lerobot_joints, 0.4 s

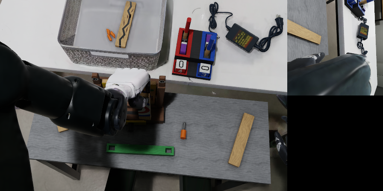R joints 4 -43 20 -20 -48 25 -17, 407 -300 49, 75 39 -54, 61 -6 79, 43, tips -29 80 168, -31 143 177, -32 98 117, -51 101 113, -69 103 108. L joints -114 33 -127 -26 -91 25 47, 425 62 153, -4 -30 -95, 100 -6 -3, 11, tips -12 103 166, -14 136 176, 0 104 118, 20 108 119, 38 109 119. Camera 150 50 875, 36 3 -93, 8 -100 0
{"right_j1.pos": 3.9, "right_j2.pos": -42.8, "right_j3.pos": 20.5, "right_j4.pos": -20.2, "right_j5.pos": -47.5, "right_j6.pos": 24.8, "right_j7.pos": -17.1, "right_grip.pos": 46, "right_thumb_x.pos": -29.2, "right_thumb_y.pos": 80.0, "right_thumb_z.pos": 168.5, "right_index_x.pos": -31.3, "right_index_y.pos": 142.8, "right_index_z.pos": 177.5, "right_middle_x.pos": -32.5, "right_middle_y.pos": 97.8, "right_middle_z.pos": 116.8, "right_ring_x.pos": -51.2, "right_ring_y.pos": 100.5, "right_ring_z.pos": 112.9, "right_little_x.pos": -68.8, "right_little_y.pos": 102.9, "right_little_z.pos": 107.6, "left_j1.pos": -113.7, "left_j2.pos": 33.3, "left_j3.pos": -127.0, "left_j4.pos": -26.2, "left_j5.pos": -91.0, "left_j6.pos": 24.7, "left_j7.pos": 47.4, "left_grip.pos": 12, "left_thumb_x.pos": -12.0, "left_thumb_y.pos": 102.6, "left_thumb_z.pos": 166.5, "left_index_x.pos": -13.9, "left_index_y.pos": 136.4, "left_index_z.pos": 176.1, "left_middle_x.pos": 0.2, "left_middle_y.pos": 104.3, "left_middle_z.pos": 117.6, "left_ring_x.pos": 19.8, "left_ring_y.pos": 107.6, "left_ring_z.pos": 119.2, "left_little_x.pos": 37.6, "left_little_y.pos": 109.4, "left_little_z.pos": 119.4}

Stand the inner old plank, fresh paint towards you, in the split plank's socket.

{"right_j1.pos": 6.5, "right_j2.pos": -39.1, "right_j3.pos": 16.0, "right_j4.pos": -20.9, "right_j5.pos": -52.0, "right_j6.pos": 22.1, "right_j7.pos": -13.2, "right_grip.pos": 54, "right_thumb_x.pos": -29.2, "right_thumb_y.pos": 80.8, "right_thumb_z.pos": 168.3, "right_index_x.pos": -31.3, "right_index_y.pos": 142.7, "right_index_z.pos": 177.5, "right_middle_x.pos": -32.5, "right_middle_y.pos": 97.8, "right_middle_z.pos": 116.8, "right_ring_x.pos": -51.2, "right_ring_y.pos": 100.5, "right_ring_z.pos": 112.9, "right_little_x.pos": -68.8, "right_little_y.pos": 102.9, "right_little_z.pos": 107.6, "left_j1.pos": -114.7, "left_j2.pos": 30.5, "left_j3.pos": -133.3, "left_j4.pos": -22.6, "left_j5.pos": -94.7, "left_j6.pos": 21.3, "left_j7.pos": 49.3, "left_grip.pos": 0, "left_thumb_x.pos": -12.0, "left_thumb_y.pos": 102.5, "left_thumb_z.pos": 166.5, "left_index_x.pos": -13.9, "left_index_y.pos": 136.4, "left_index_z.pos": 176.2, "left_middle_x.pos": 0.2, "left_middle_y.pos": 104.3, "left_middle_z.pos": 117.6, "left_ring_x.pos": 19.8, "left_ring_y.pos": 107.6, "left_ring_z.pos": 119.2, "left_little_x.pos": 37.6, "left_little_y.pos": 109.4, "left_little_z.pos": 119.4}
